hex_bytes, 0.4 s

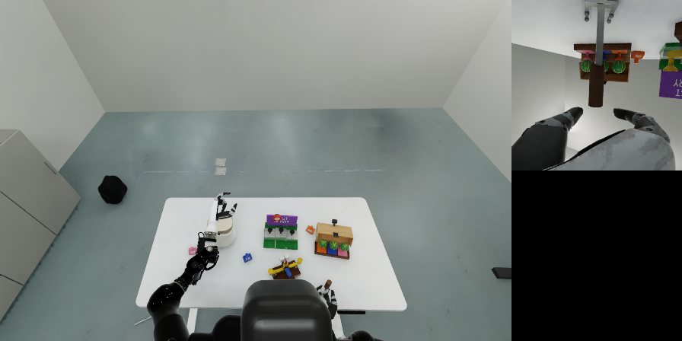R 253 1037 317, 42 26 87, -90 4 43, 36, tips -25 132 202, -32 183 214, -39 127 163, -60 130 156, -81 134 150. L -130 874 645, 86 -30 42, -51 -37 78, 50, tips 28 107 189, 29 190 199, 37 127 148, 58 132 141, 79 136 135. Camera 1126, -2 73 68, 100 3 0

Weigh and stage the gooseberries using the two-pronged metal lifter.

7FE7FF80A80080080092A80080080080080080080080080080080080080080080080080080080080080068E800800800800800800800800800800800800800800800
